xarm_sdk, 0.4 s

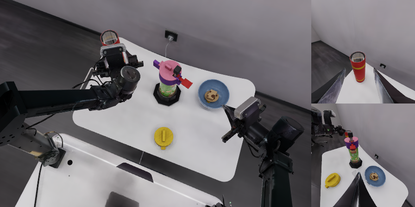R 338 -213 242, 51 79 -34, 84 -54 0, 0. L 404 201 239, 82 53 -23, 54 -84 -2, 66. Camera 75 -68 912, 28 10 -95, 34 -94 0
right.set_servo_cartesian([337.8, -213.4, 241.9, -179.3, -70.2, 56.5])
right.set_gripper_position(0)
left.set_servo_cartesian([403.7, 201.3, 239.3, -176.0, -76.8, 28.7])
left.set_gripper_position(643)

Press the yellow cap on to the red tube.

right.set_servo_cartesian([337.9, -213.5, 241.8, -179.3, -70.2, 56.7])
left.set_servo_cartesian([370.9, 165.1, 219.4, -176.1, -72.5, 26.9])
left.set_gripper_position(541)
